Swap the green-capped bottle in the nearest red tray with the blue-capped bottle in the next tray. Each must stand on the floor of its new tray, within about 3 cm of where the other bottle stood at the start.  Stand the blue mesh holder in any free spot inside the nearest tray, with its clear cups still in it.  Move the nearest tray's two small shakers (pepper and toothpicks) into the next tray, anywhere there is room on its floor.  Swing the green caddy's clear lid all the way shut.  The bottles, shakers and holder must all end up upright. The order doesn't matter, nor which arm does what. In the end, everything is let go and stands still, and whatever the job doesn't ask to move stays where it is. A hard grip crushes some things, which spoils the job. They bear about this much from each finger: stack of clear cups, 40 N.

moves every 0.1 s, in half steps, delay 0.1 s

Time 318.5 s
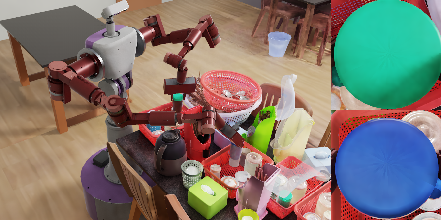C535 R586775574552580531553499415060e454721549 L519771661493590543599500515059e558685710

R440430505 L589438435500430500500
R424414511 L585450445500418500500
R416406511 L579460453500412500500
R414404519 L581468451498410500500
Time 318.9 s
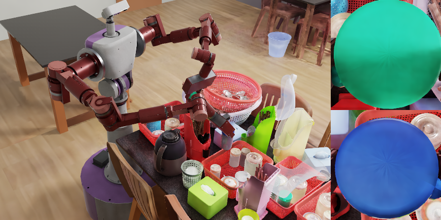C535 R572759577552579532553499415060e445716537 L537759648472590534577500564059e558683712

R416406523500498500500 L581474451498410500500
R415408539 L577482445500410500500
R415410547498496500500e450436471 L573488437500410500500
R417418557e454434477 L565500429498410500500
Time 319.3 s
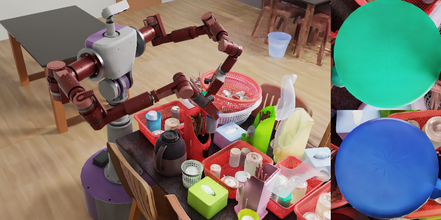C535 R554739584551580532554500416060e433707528 L554754636457590509519499598059e562684717

R415422567500498498500 L561508423498410500500
R417442581500496498500 L553514419500410500500
R421460593 L545518415500410500500e510506516
R428488607498496500500 L539524415498412500500e506500512
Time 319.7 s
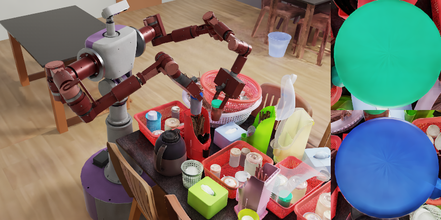C535 R536725600551579533555500417060e426696526 L567756619462590479450499587059e563683719

R436514611e502462512 L535528415498412500500
R450540609500496498500e512472516 L533532412500412498500
R456560607 L533532404500414498500
R466572604500496500500 L532542392500428498500
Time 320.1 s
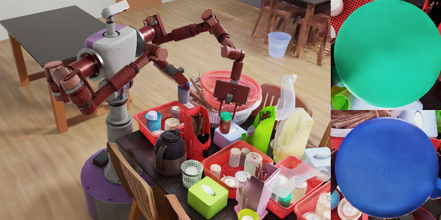C535 R523729624551579535557500418060e428690528 L576763600484590459406499534059e560682716

R470582600 L530548380500442498500
R474588600498496500500 L522540400500466498500e446576399
R479590596e557498547 L509534430500490500500
R481592598500496500500e561500555 L507524452
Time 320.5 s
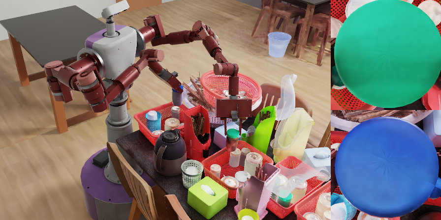C535 R517747645550579535558500419060e439691536 L582770578501590456400500499059e548689697

R481594594 L496522470
R483584584 L498510484
R485576572 L496506496
R489556552
